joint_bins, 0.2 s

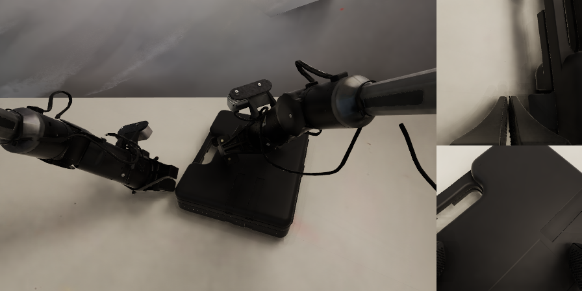R joints 25 124 -78 0 14 -1, 471 -63 69, 55 27 -79, 45 -89 0, 100. L joints -11 125 -66 -75 33 68, 413 98 13, 28 -57 -78, -37 -81 46, 0. Camera 12 -11 492, 73 1 -68, 0 -100 -2

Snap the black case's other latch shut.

128 128 128 129 128 127 255 128 128 128 128 128 128 0
